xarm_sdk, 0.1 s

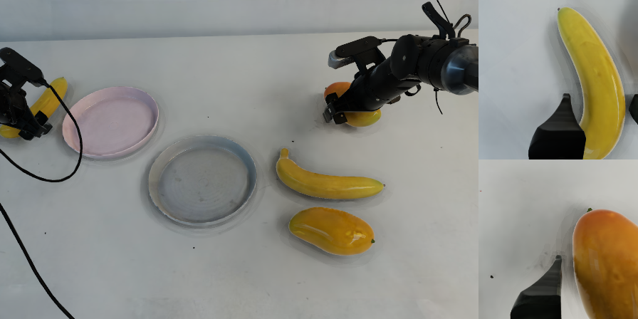R 556 -142 21, 46 22 -86, 43 -90 0, 86. L 547 468 25, 53 1 -85, -52 -79 -34, 66. Camera 1 42 564, 62 3 -78, 1 -100 -4
right.set_servo_cartesian([556.4, -141.6, 21.2, -179.7, -30.5, 25.2])
right.set_gripper_position(728)
left.set_servo_cartesian([547.1, 467.6, 25.3, -158.3, -24.4, -42.8])
left.set_gripper_position(557)

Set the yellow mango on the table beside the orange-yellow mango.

right.set_servo_cartesian([561.3, -139.3, 30.0, -180.0, -32.0, 25.4])
right.set_gripper_position(732)
left.set_servo_cartesian([547.9, 471.6, 25.6, -157.7, -24.0, -42.9])
left.set_gripper_position(559)
